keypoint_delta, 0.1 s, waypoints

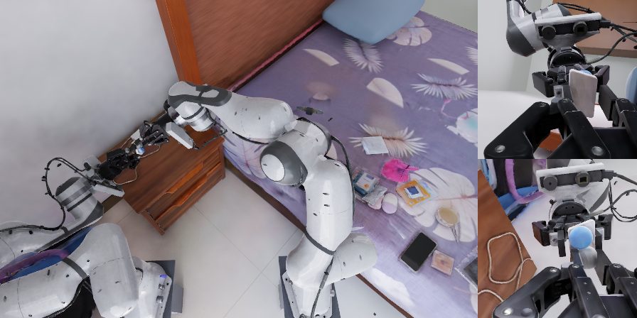R -381 867 587, -83 42 -37, -43 -90 -6, 23. L -397 883 566, 83 -42 37, 38 91 17, 37. Camera 1135, -1 86 51, 100 1 0

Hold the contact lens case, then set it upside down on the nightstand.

R500500499491481500510521503 L499500499486464494514532506
